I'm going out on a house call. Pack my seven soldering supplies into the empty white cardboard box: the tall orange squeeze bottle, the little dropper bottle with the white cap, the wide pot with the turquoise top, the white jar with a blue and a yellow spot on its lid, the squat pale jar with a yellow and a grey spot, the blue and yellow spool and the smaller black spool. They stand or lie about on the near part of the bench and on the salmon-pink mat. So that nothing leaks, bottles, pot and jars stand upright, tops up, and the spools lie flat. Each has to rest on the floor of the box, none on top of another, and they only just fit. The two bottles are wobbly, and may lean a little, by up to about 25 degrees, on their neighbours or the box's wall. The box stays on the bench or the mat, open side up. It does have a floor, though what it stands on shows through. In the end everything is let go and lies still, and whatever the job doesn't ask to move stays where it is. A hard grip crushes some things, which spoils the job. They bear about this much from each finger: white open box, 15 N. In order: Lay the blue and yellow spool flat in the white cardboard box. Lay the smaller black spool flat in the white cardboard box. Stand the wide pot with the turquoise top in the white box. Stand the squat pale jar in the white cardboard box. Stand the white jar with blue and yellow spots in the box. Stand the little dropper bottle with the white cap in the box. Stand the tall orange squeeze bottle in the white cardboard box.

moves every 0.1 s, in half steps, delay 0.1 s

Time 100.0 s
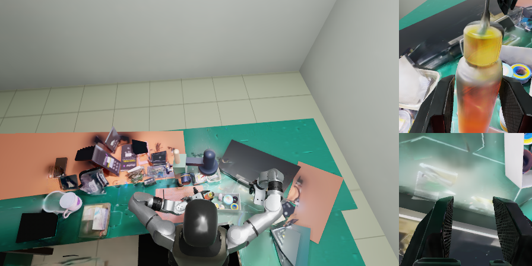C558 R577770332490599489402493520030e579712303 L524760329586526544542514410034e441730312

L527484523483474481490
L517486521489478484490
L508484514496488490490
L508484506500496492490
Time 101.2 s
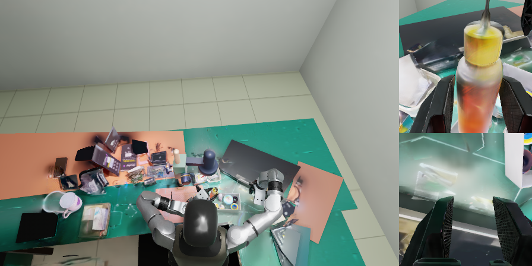C558 R577770332490599489402493520030e579712303 L529758333580523556557500418034e447736315

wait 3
L504502498
L506502498
L508502498
L506506500
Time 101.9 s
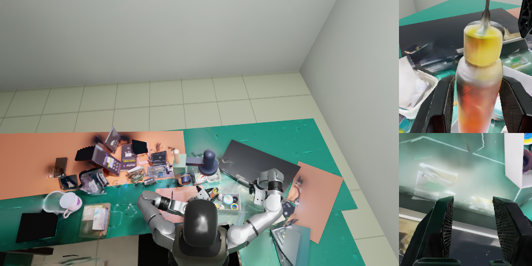C558 R577770332490599489402493520030e579712303 L530758332580522555557499418034e448737316

L506506500
L502508502
L500510502
L500512502
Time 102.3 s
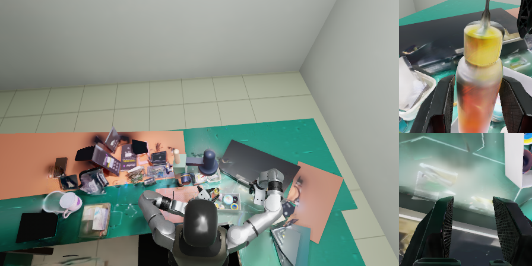C558 R577770332490599489402493520030e579712303 L531758332580522555557499418034e449737316

L500512500
L500514500
L500514498
L500514498
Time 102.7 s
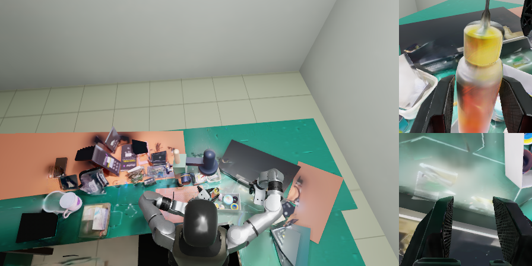C558 R577770332490599489402493520030e579712303 L531759333580522556558499418034e449738316

L498514498
L498514498
L500514498
L500514498
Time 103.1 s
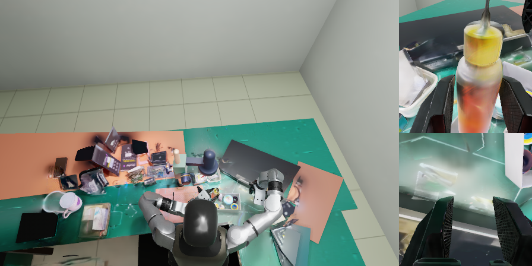C558 R577770332490599489402493520030e579712303 L531761333580522556558499418034e449739315

L500516496
L500516496
L500514496
L500514498
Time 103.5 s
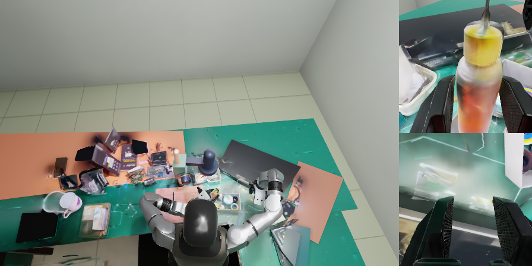C558 R577770332490599489402493520030e579712303 L531763333580522556558499418034e450740315

L498514498
L500514498
L500514496
L500516496
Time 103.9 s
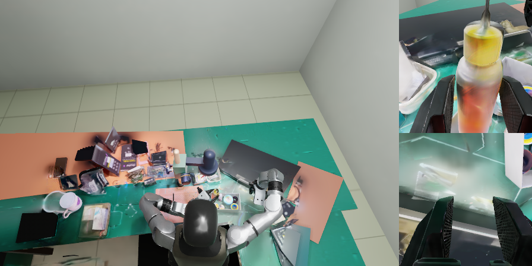C558 R577770332490599489402493520030e579712303 L531764333580522556558499418034e450741314

L498514496
L498514496
L500514496
L500516498
